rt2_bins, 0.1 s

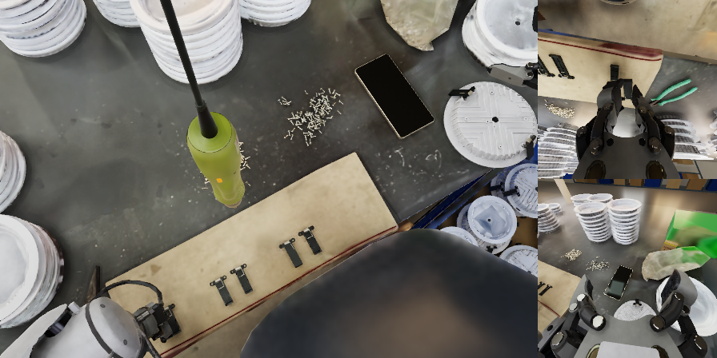R 354 -454 239, 90 36 -23, 37 -93 1, 121. L 257 213 52, 3 -5 -100, -15 99 -6, 13. Camera 193 31 791, 25 -14 -96, -48 -88 0

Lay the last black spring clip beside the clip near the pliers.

0 128 128 128 128 128 128 0 128 128 125 128 129 131 255
